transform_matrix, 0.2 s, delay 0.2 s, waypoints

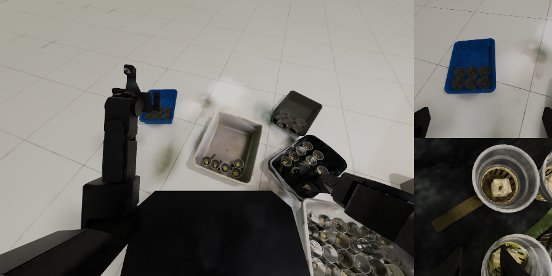R 427 -477 58, 52 12 -85, 44 -89 14, 33. L 609 270 475, 84 10 -53, 3 -99 -14, 99. Base. Camera 219 26 833, 50 0 -87, 0 -100 0
right matrix: 0.734 0.441 0.517 0.427 0.447 -0.886 0.121 -0.477 0.512 0.142 -0.847 0.058; gripper: 0.033
left matrix: 0.537 0.031 0.843 0.609 -0.100 -0.990 0.100 0.270 0.838 -0.138 -0.529 0.475; gripper: 0.099
base: 0.000 0.000 0.000

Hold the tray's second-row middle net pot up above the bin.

right matrix: 0.743 0.402 0.536 0.432 0.415 -0.904 0.102 -0.478 0.525 0.147 -0.838 0.055; gripper: 0.000
left matrix: 0.537 0.028 0.843 0.609 -0.106 -0.989 0.100 0.270 0.837 -0.143 -0.528 0.472
base: 0.000 0.000 0.001
